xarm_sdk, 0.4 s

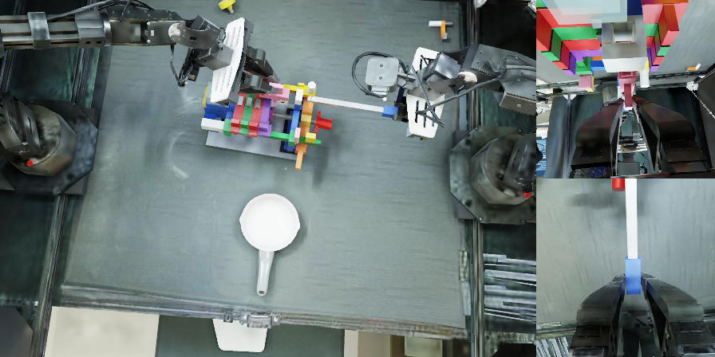R 69 -226 175, 3 26 -97, 99 -10 1, 16. L 97 1 192, -8 -70 -71, 99 -11 -1, 8. Camera -272 -11 1031, 23 1 -97, 7 -100 0
right.set_servo_cartesian([69.5, -226.4, 174.7, 179.6, -14.9, 84.3])
right.set_gripper_position(211)
left.set_servo_cartesian([97.0, 0.8, 192.3, -179.4, 44.9, 84.4])
left.set_gripper_position(103)

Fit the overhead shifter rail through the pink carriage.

right.set_servo_cartesian([69.6, -226.1, 175.1, 179.6, -15.0, 84.3])
right.set_gripper_position(0)
left.set_servo_cartesian([96.3, -0.9, 195.6, -179.8, 45.3, 83.9])
left.set_gripper_position(0)
